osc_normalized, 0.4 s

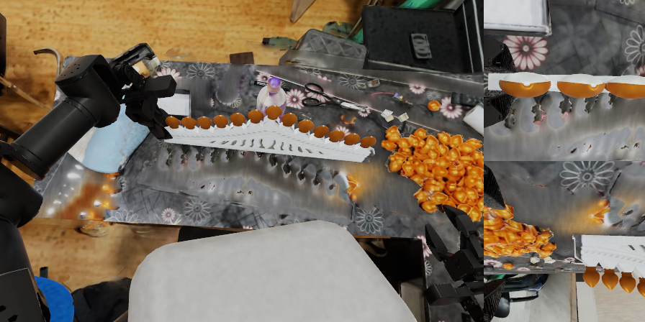R 265 -480 122, 85 20 -49, 50 2 87, 84. L 439 261 45, -21 -37 -90, -97 0 23, 18. Camera 159 12 903, 24 2 -97, 10 -99 0

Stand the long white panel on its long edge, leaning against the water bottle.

[0.000, 0.000, 0.000, 0.000, 0.000, 0.000, -0.82, -0.001, 0.002, -0.001, 0.000, 0.000, 0.000, -0.08]
